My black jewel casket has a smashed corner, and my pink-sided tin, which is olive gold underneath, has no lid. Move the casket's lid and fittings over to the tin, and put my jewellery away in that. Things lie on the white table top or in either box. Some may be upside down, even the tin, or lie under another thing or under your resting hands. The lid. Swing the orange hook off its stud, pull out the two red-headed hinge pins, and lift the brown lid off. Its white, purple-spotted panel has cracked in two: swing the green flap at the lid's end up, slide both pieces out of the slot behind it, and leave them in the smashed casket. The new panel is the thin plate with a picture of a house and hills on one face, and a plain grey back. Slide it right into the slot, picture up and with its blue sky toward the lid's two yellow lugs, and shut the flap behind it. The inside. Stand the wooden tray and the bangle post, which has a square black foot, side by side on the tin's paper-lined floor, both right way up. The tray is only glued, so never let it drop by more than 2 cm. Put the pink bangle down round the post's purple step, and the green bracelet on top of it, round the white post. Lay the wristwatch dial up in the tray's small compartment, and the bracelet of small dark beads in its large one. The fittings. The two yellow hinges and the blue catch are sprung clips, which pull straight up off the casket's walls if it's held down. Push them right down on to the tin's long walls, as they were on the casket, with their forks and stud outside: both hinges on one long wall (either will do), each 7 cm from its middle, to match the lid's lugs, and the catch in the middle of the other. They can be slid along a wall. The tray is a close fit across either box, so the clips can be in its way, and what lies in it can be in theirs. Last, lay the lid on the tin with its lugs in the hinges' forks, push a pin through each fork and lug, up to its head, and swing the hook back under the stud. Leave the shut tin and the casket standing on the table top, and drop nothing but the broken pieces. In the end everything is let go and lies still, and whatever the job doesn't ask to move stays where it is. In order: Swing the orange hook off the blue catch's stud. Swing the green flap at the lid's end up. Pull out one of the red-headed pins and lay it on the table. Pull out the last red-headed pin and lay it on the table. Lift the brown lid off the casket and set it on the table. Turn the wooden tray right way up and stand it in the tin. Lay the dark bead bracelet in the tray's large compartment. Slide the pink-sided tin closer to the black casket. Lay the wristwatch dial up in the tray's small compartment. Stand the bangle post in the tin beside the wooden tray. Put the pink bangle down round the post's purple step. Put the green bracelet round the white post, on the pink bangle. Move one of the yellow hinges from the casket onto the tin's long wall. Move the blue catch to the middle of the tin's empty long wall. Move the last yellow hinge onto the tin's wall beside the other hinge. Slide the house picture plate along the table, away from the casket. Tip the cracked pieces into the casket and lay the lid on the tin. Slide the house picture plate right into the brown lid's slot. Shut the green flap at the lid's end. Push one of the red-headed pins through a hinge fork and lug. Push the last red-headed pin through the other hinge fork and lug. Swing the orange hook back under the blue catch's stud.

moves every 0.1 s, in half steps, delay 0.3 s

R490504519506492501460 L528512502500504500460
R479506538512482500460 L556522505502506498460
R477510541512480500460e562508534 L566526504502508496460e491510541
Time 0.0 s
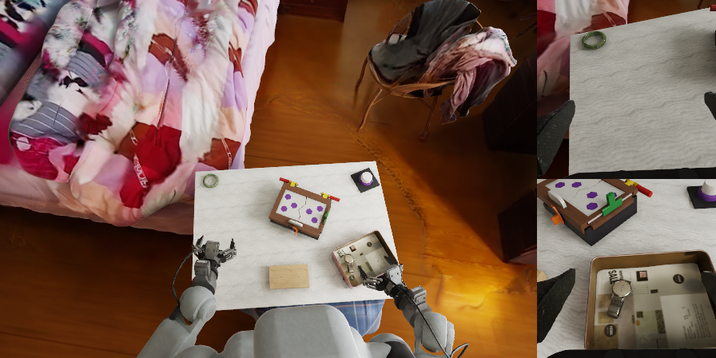C564 R587801320471558576594502535101e593763174 L457802342505560580600503491100e403766204

R477512541510480499460e567506541 L566526502502508498460e484504546
R474514543508478497460 L568528503502510500460
R476510545508480497460 L568528503500510498467
R476510547507480495468 L566528504501508496482
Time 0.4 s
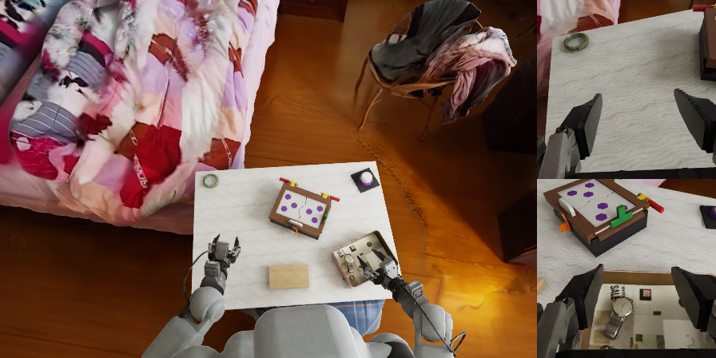C564 R582802326462552576589498545054e601765179 L467806342509559581599503487054e403769208

R472512549503478492482 L568526505502508498493e509522539
R474510547503478492500 L564526504502508498500e505516543
R474510545499480492500 L564526504502508498500
R474512547497480490500 L568528505502508498500
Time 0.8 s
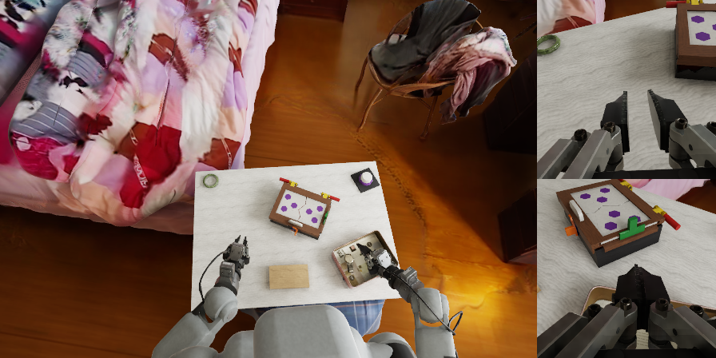C564 R577804335453550572581493558002e612768191 L480811343514557581598502481016e406774214

R474508545497480490500 L566528502502508498500
R479508542493480489500 L564526504502508498500e518520535
R479508542490480487500 L568528505502508498500e519520539
R481506542492482487500 L564526506502508498500
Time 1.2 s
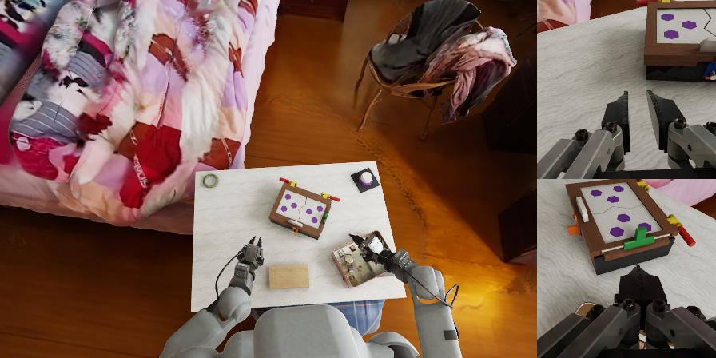C564 R572806344446554564571488570000e623770207 L493816344519556581597502476015e410779221

R481506538489484489500 L564528504502508498500
R481508536487484488500e544470596 L568528505502510498500
R483506536489484489500e538466594 L564526504500508498500
R486508530487486488500 L558524505502506498500
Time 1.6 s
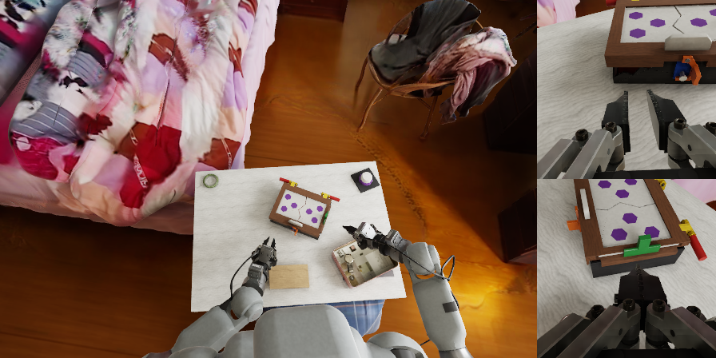C564 R567808351443563553560488579000e633768225 L506822345524554581596501471015e415784227

R487506525487490490500 L552520505502506498500e523514529
R491502525491492491500 L546522502500506500500e517510528
R492502519493492493500 L536514505502506500500
R494500517495494495500e509480543 L530510502
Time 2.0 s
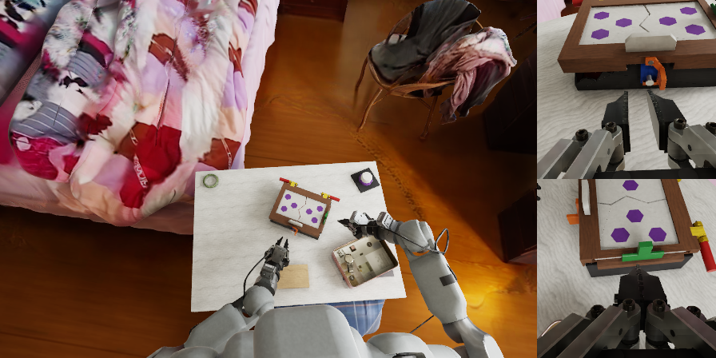C564 R564810357443572540550492586000e639763242 L519826345529553580594500466015e421788231

R496502518493494495500e506480547 L514506502
R496504518493494493500 L506502501
R494502515495494495500
R494500513494494497500
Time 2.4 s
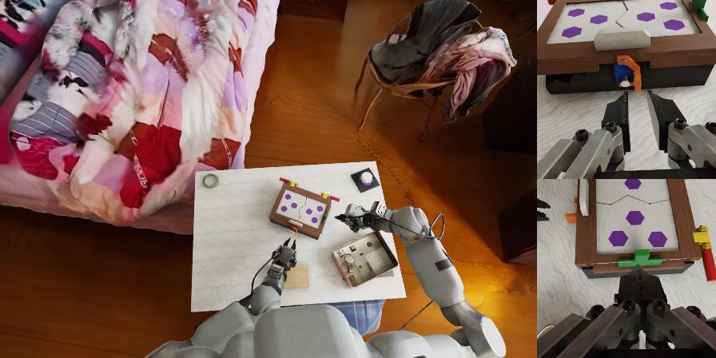C564 R562811360444576533545494589000e640761253 L525829346532552579593500463015e424790234

R496502514495496495500
R496500514495496495500
R493500511494494497500e500484534
R497500512e503482527 Le493496511
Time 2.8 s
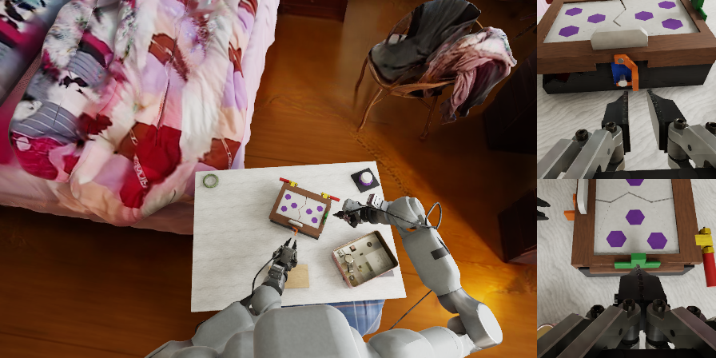C564 R561811362446580527541497591000e639760261 L526830346532552579593500463015e424790235

R501500506 Le493496511
hold
hold
hold
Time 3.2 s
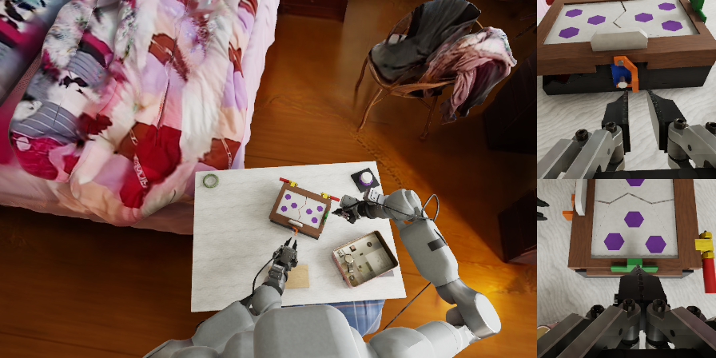C564 R560812364447581523539499592000e639758266 L526829346532552579593500463015e424790235

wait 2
L504506513
L507512523
L507510521
L506510517
L506508517
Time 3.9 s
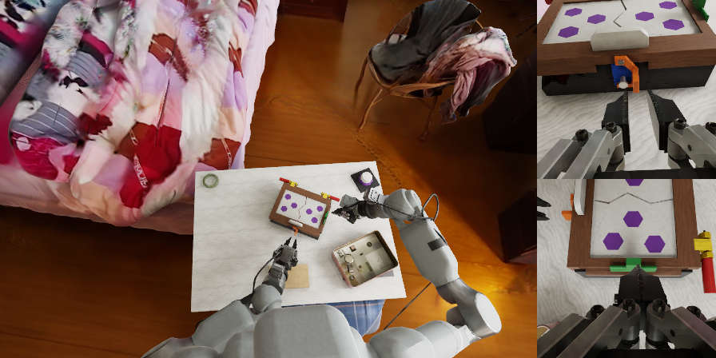C564 R560811364447581523539499592000e639757266 L526830347532552579593500463015e424790237

L506508517
L503504510
L505504509
L505504511
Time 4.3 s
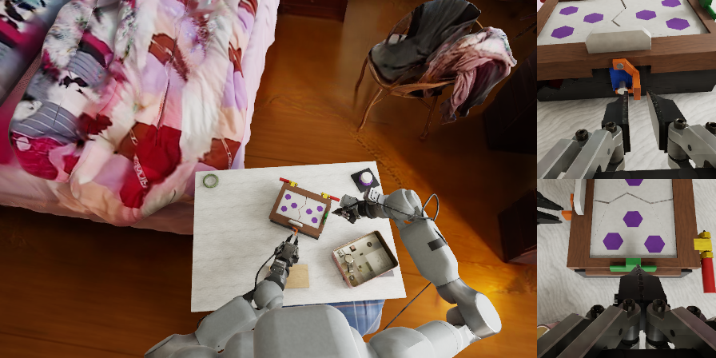C564 R560811364447581523539499592000e639757266 L528832351532552579593500462015e426791239

L506506513
L504506513
L503502508
L501500504
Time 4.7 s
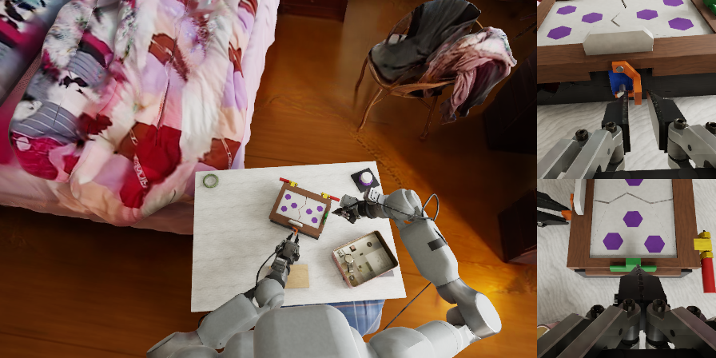C564 R560811364447581523539499592000e639757266 L528834352532552579593500463015e427791241

hold
hold
L500498502500500502490
L500498502500500502491
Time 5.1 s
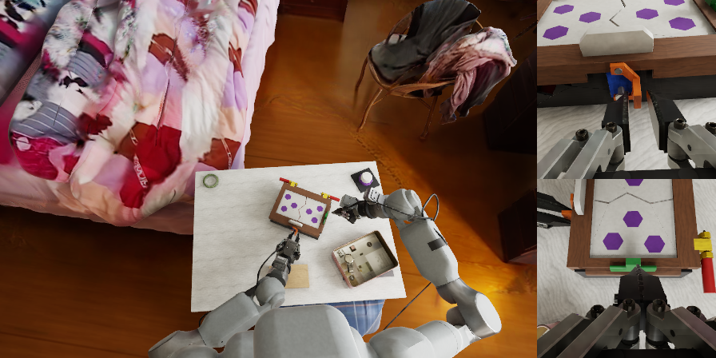C564 R560811364447581523539499592000e639757266 L529834353532552579593500462015e428791241

L500498502502500500495
hold
hold
hold
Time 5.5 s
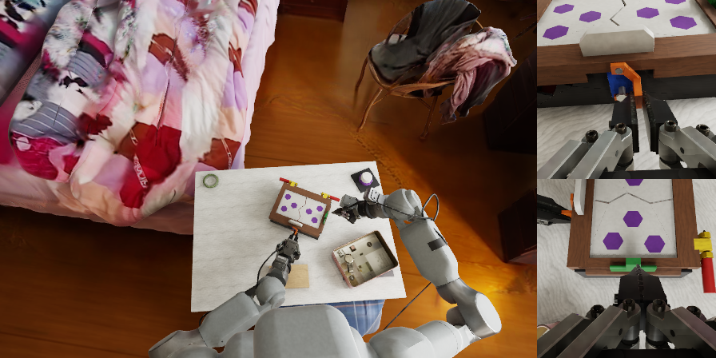C564 R560811364447581523539499592000e639757266 L529834354532553579593501462006e428791242

L502496500494500485500
L506494499488500470500
L504492499486500466500
L502492498486500466500
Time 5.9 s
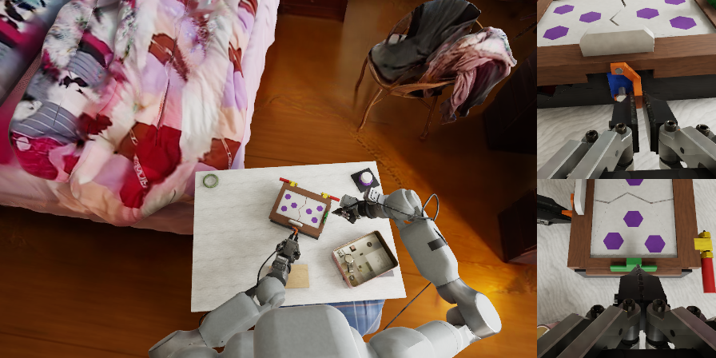C564 R560811364447581523539499592000e639757266 L529834354533552579593498462006e428791241

L502492500486498466500
L502492500486498466500
L502492500486498466500
L500492500486500466500
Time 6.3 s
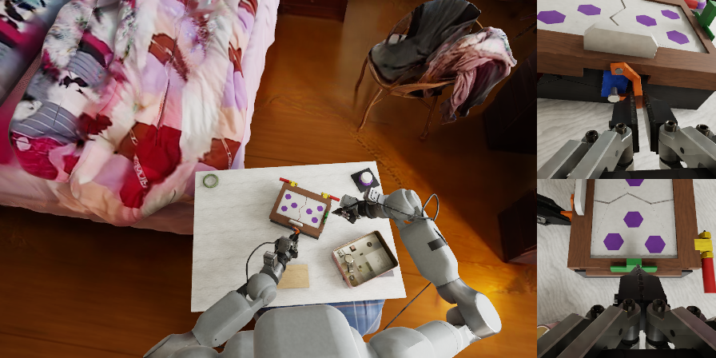C564 R560811364447581523539499592000e639757266 L531833353546550573589472464006e425790238

L500492502486500466500
L498492502486498466500
L498492502486498466500
L498492502486500466500
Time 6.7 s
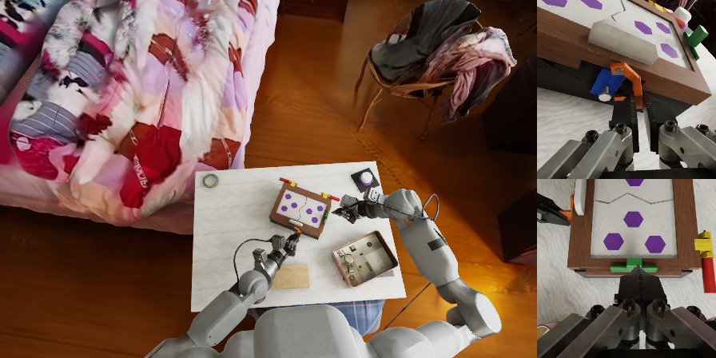C564 R560811364447581523539499592000e639757266 L532831352558544568578447468006e424790235

L496496503492500481500
L496500503
hold
hold
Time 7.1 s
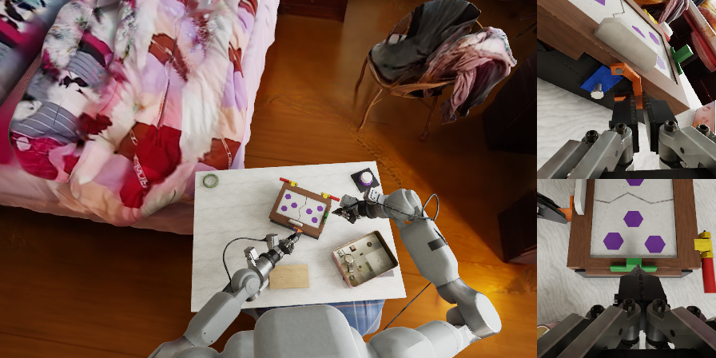C564 R560811364447581523539499592000e639757266 L533829352567536564563427474006e424790233

L498500502498498500508
L498500502500498500508
L500500500500500500506
L505502495
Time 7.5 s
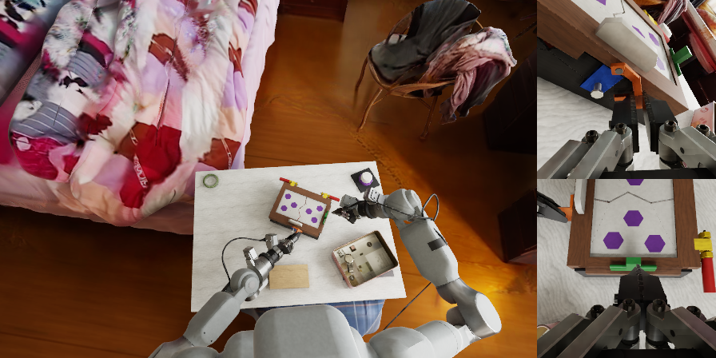C564 R560811364447581523539499592000e639757266 L533829352568536565563426475007e424790232

L505502495
L502502496
L502502496
L494496485
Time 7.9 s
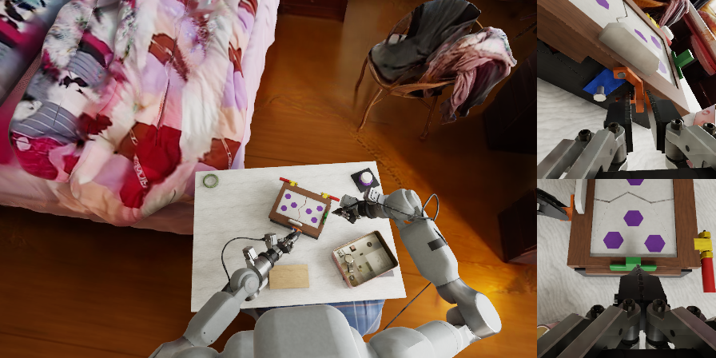C564 R560811364447581523539499592000e639757266 L532829353567536565563427475013e424790232

L485492476
L483490476
L492492485
L494494487
L494494485
L492494485
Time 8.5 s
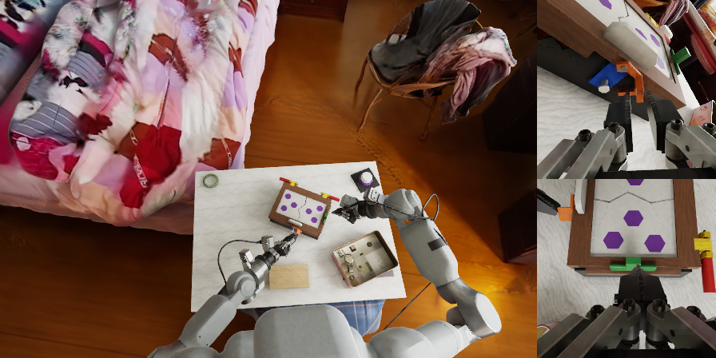C564 R560811364447581523539499592000e639757266 L529828350567536565563427475013e421788230

L494494487
L494494487
L494494487
L495496489
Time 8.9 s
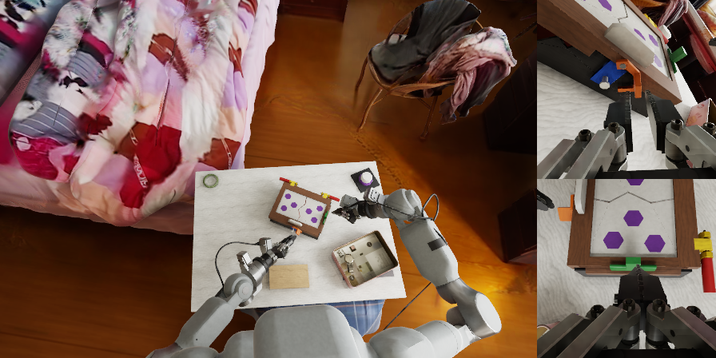C564 R560811364447581523539499592000e639757266 L527827348567536565563427475013e419787228

L501498492
L503500494
L502500496
L502500496
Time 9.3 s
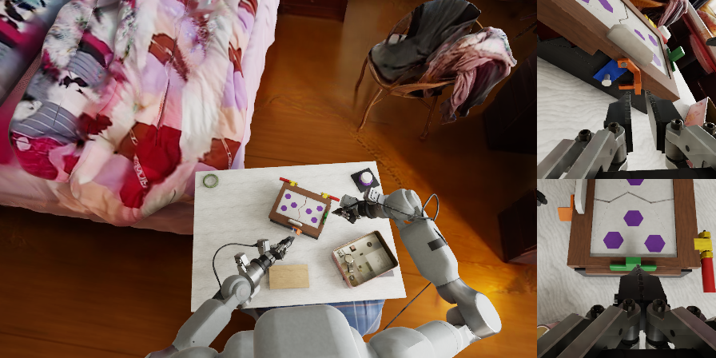C564 R560811364447581523539499592000e639757266 L525826346567536565563427475013e417786226

L502500496
L502500496
L504500497
L502500496
L502500498
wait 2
R500518500498500498500
R498538500
R496548499
R497550496498502500500
R490536499
R482522502
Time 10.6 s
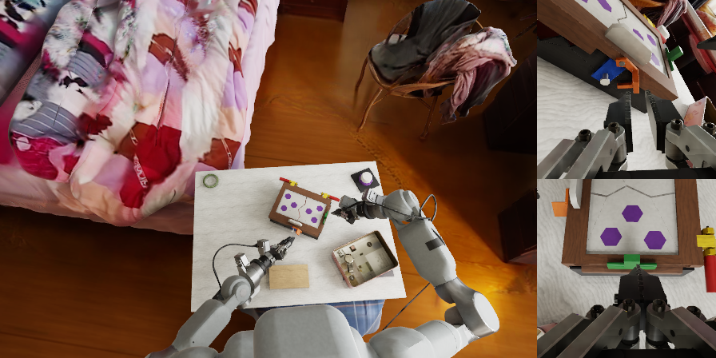C564 R560816365447582523539499592000e638759267 L526826346567536565563426475013e417785226

R479510507
R478504511
R476506511e494500515
R474508511e494498515
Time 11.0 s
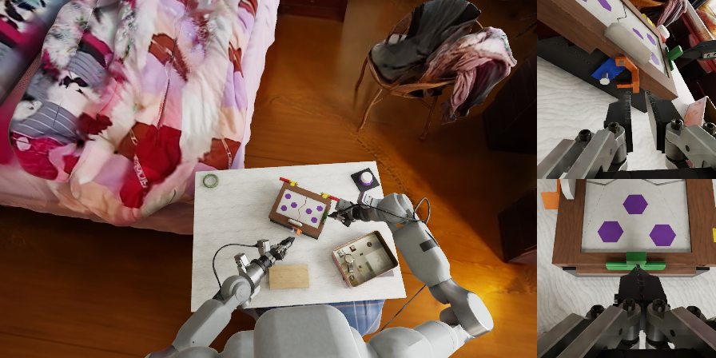C564 R558822365448582523539500592000e636761267 L526826346567536565563426475013e417785226

R477512507
R479516507
R488504502
R496492498
